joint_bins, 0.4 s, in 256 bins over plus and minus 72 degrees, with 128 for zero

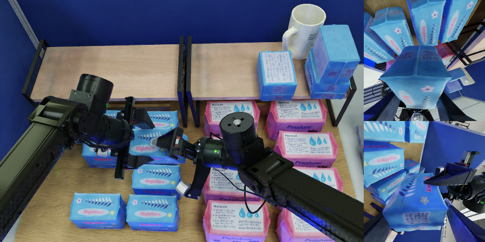R joints 37 103 71 11 -33 -125, 364 82 206, 29 90 -32, -25 40 88, 88. L joints -14 97 91 -58 31 -101, 368 117 206, 20 -60 -78, 95 -7 30, 58. Camera 5 -5 859, 54 8 -83, 5 -100 -6

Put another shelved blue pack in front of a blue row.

120 112 117 122 121 125 254 130 128 130 124 126 129 50
